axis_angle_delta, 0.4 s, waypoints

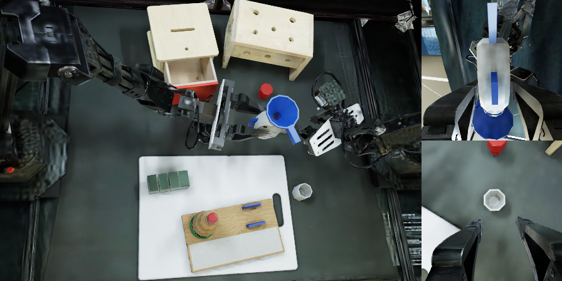R 50 -183 86, 47 28 -83, 55 -83 3, 41. L 23 -53 166, -22 -97 0, 97 -22 0, 33. Camera -252 200 863, 32 -18 -93, -6 -98 17

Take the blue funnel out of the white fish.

right position: -5.2 -0.3 15.2; rotation: 0.77 -0.64 -0.05 21.7; gripper: 4.0
left position: 0.0 0.0 0.0; gripper: 2.1
